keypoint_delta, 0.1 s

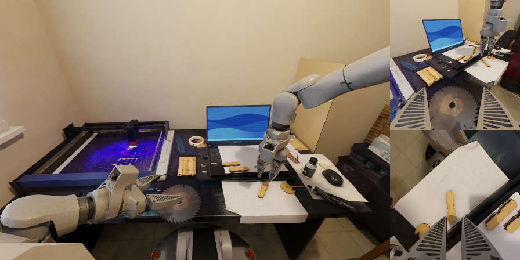R 292 509 487, -1 100 1, -76 -1 65, 32. L -100 440 377, 62 47 63, 71 0 -70, 119. Base. Camera 571, -1 49 87, 100 2 0

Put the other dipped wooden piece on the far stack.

R502508498505500497495500499 L500500500497500503503500497 B500500500
